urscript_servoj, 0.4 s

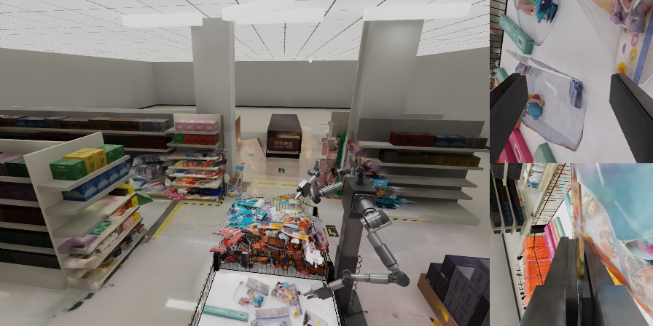R joints 154 -103 -102 -101 27 107 82, 501 5 578, 61 59 -53, -31 -44 -84, 1. L joints -52 -54 81 -115 -18 25 53, 430 651 171, 81 0 -59, -56 -30 -77, 44. Camera 668 1935 1596, 14 -93 -34, -99 -15 0
servoj([2.6938, -1.8054, -1.7867, -1.7630, 0.4629, 1.8675, 1.4392]) # right
rq_move(252) # right
servoj([-0.9131, -0.9425, 1.4160, -2.0050, -0.3201, 0.4382, 0.9300]) # left
rq_move(115) # left

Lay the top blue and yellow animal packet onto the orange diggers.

servoj([2.7003, -1.8302, -1.7989, -1.7634, 0.4481, 1.8688, 1.4600]) # right
rq_move(255) # right
rq_move(112) # left
